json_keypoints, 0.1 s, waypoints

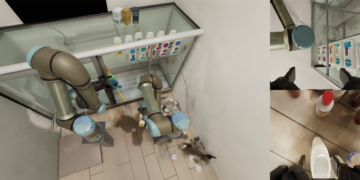R 304 -126 178, 0 0 -100, -74 -67 0, 56. L 338 131 904, 49 -85 -20, 87 50 0, 88. Camera -197 1 1631, 52 -3 -86, -5 -100 1
{"right": {"points": [303.4, -126.1, 298.0, 331.5, -100.3, 178.1, 275.5, -151.1, 177.9]}, "left": {"points": [279.6, 233.5, 927.5, 384.6, 157.9, 903.8, 291.1, 104.5, 904.3]}}

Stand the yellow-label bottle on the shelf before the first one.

{"right": {"points": [301.7, -126.7, 296.9, 328.1, -102.1, 176.9, 274.5, -150.6, 177.0]}, "left": {"points": [278.3, 233.6, 927.1, 384.1, 159.1, 903.8, 291.2, 104.8, 903.7]}}
